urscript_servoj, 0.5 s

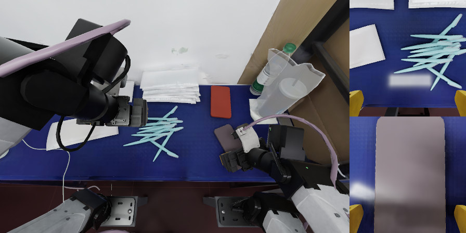R joints -9 46 16 -35 -14 -29, 184 -215 20, 44 19 -88, 39 -92 0, 94. L joints -26 69 72 -75 -9 -24, 229 148 207, 35 2 -94, 0 -100 -2, 93. Camera 52 5 540, 46 0 -89, 1 -100 0
servoj([-0.1520, 0.8111, 0.2808, -0.6079, -0.2492, -0.4996]) # right
rq_move(1) # right
servoj([-0.4574, 1.1991, 1.2560, -1.3101, -0.1623, -0.4247]) # left
rq_move(2) # left

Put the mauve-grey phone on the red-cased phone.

servoj([-0.1708, 0.8044, 0.2656, -0.6122, -0.2564, -0.5165]) # right
rq_move(0) # right
rq_move(0) # left
